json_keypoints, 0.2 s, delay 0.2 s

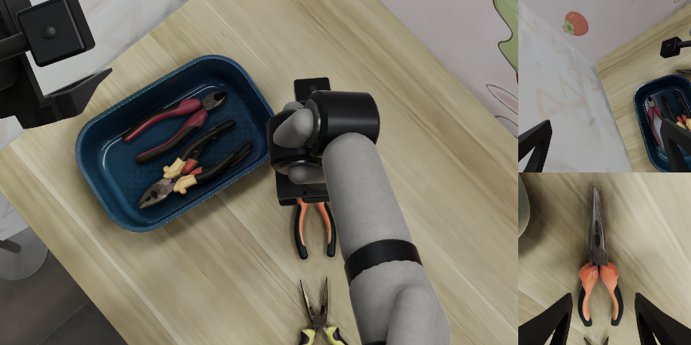R 398 43 52, -3 -7 -100, 80 -60 2, 51. L 279 255 371, 79 2 -61, -30 -85 -43, 89. Camera 218 -56 1017, 14 16 -98, 75 -66 0
{"right": {"points": [400.8, 50.6, 172.1, 369.3, 64.0, 51.7, 426.1, 21.6, 53.0]}, "left": {"points": [183.8, 252.3, 443.6, 262.5, 208.3, 347.5, 295.6, 301.4, 394.1]}}

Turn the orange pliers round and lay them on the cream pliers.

{"right": {"points": [396.0, 52.7, 139.2, 363.8, 67.1, 19.2, 420.6, 25.3, 19.6]}}
